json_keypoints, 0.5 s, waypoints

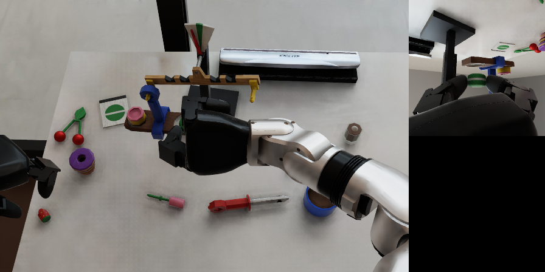R 355 14 124, 76 38 -54, -45 89 -2, 25, tips -13 62 125, -14 95 123, -48 37 56. L 271 258 54, -28 -20 -94, 59 -81 0, 34, tips 24 64 122, 26 106 128, 51 42 48. Camera -3 -26 708, 50 2 -87, -2 -100 -4
{"right": {"points": [264.5, -30.9, 188.3, 365.4, -5.8, 124.4, 344.9, 34.3, 123.6], "thumb": [-13.0, 61.9, 125.0], "index": [-13.5, 95.3, 122.9], "middle": [-48.0, 36.6, 56.1]}, "left": {"points": [304.2, 281.7, 166.6, 287.0, 236.3, 53.6, 255.2, 279.4, 53.8], "thumb": [23.6, 64.2, 122.2], "index": [26.4, 105.6, 127.7], "middle": [50.8, 42.5, 47.6]}}

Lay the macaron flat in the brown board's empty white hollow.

{"right": {"points": [279.5, -28.4, 177.4, 380.7, 2.1, 117.3, 362.1, 36.7, 116.2], "thumb": [-13.0, 61.8, 125.1], "index": [-13.7, 96.0, 123.1]}, "left": {"points": [304.4, 281.5, 166.3, 289.1, 233.4, 53.4, 253.4, 281.8, 53.6], "thumb": [23.3, 65.0, 122.1], "index": [26.3, 105.3, 127.6], "middle": [50.8, 42.5, 47.5]}}
